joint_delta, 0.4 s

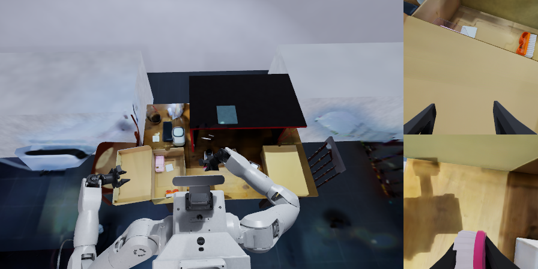R joints -27 -43 48 108 8 -33 71, 459 -60 136, -6 51 -86, 99 16 2, 23. L joints -30 46 29 -108 13 16 74, 401 437 201, 36 -67 -65, -88 -47 -1, 57. Camera -112 10 1491, 53 -3 -85, -5 -100 1

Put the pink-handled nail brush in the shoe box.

R451560534502523473525494 L500500500500500500500501
